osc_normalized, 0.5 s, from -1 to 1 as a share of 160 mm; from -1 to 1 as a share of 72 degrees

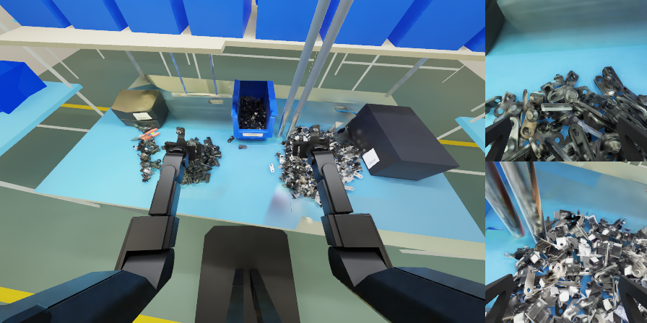R 607 -276 108, 84 -10 -53, -1 -98 17, 100. L 601 282 99, 82 10 -56, 1 -99 -16, 99. Base. Camera 217 26 619, 50 0 -87, -1 -100 0

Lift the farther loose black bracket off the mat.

[0.000, 0.000, 0.000, 0.000, 0.000, 0.000, -0.99, 0.000, 0.000, 0.000, 0.000, 0.000, 0.000, -0.98, 0.155, -0.040, 0.006]
